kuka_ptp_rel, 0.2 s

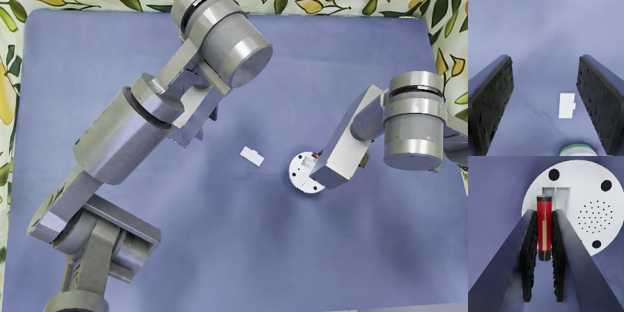R joints 157 -112 26 62 53 -107 22, 458 0 77, 1 1 -100, -78 63 0, 8. L joints -137 -89 135 -89 -42 119 -108, 535 234 111, -4 -5 -100, 78 -62 -1, 40. Camera 293 271 757, 26 -13 -96, -11 -99 10

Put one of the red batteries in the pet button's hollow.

R: PTP_REL {A1 -1.44, A2 0.15, A3 -1.30, A4 -0.83, A5 -0.79, A6 1.99, A7 -0.53}
R: GRIP(1.1)
L: GRIP(40.0)
